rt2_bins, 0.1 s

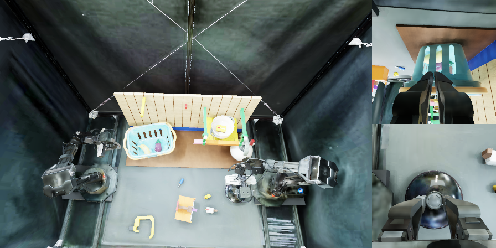R -31 -283 58, -47 0 -88, -1 100 0, 26. L 177 362 112, 4 -76 -65, 100 5 -1, 0. Camera -216 12 1228, 44 -1 -90, 2 -100 2

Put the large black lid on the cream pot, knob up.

0 132 134 133 127 126 121 255 128 128 128 128 128 128 255
